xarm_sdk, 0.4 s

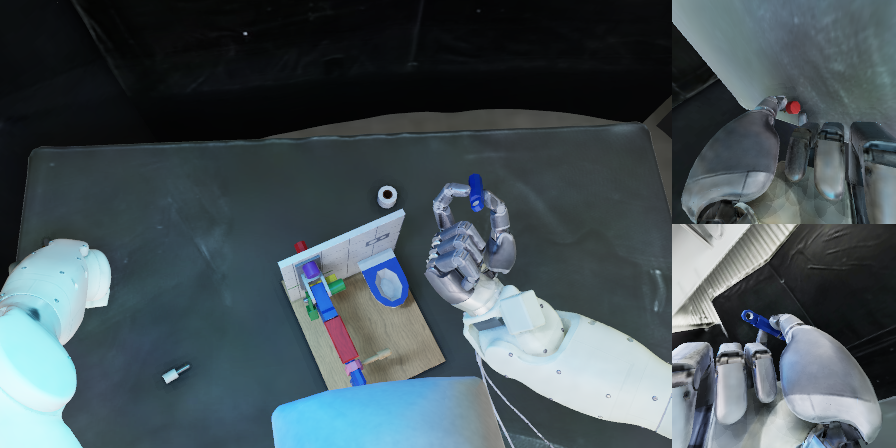R 453 -144 340, 58 -13 80, -23 -97 1, 14, tips -38 -85 195, -36 -104 194, -20 -77 98, -1 -80 91, 17 -86 81. L 494 532 16, 44 -3 -90, -41 88 -23, 31, tips -47 78 196, -45 117 196, -20 75 101, 1 78 94, 18 84 83. Camera 176 51 1037, 33 -2 -94, -6 -100 0
right.set_servo_cartesian([453.0, -143.9, 339.5, 0.4, -36.7, 166.5])
right.set_gripper_position(122)
right.move_thumb(-38.5, -85.1, 194.5)
right.move_index(-36.0, -104.0, 193.9)
right.move_middle(-20.4, -77.1, 98.0)
right.move_ring(-0.7, -80.1, 91.2)
right.move_little(16.9, -86.3, 80.9)
left.set_servo_cartesian([494.3, 531.9, 15.7, -165.8, 22.0, -149.5])
left.set_gripper_position(281)
left.move_thumb(-47.1, 77.9, 196.3)
left.move_index(-45.2, 117.0, 196.1)
left.move_middle(-20.3, 75.3, 100.7)
left.move_ring(0.6, 77.6, 94.5)
left.move_little(18.3, 83.7, 82.6)

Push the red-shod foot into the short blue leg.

right.set_servo_cartesian([452.9, -144.0, 339.4, 0.4, -36.7, 166.5])
right.set_gripper_position(0)
right.move_thumb(-38.6, -84.9, 194.7)
right.move_middle(-20.3, -76.9, 98.2)
right.move_ring(-0.6, -80.0, 91.3)
left.set_servo_cartesian([496.2, 531.2, 12.9, -165.9, 22.1, -149.9])
left.set_gripper_position(306)
left.move_index(-45.1, 116.8, 196.1)
left.move_ring(0.5, 77.7, 94.3)
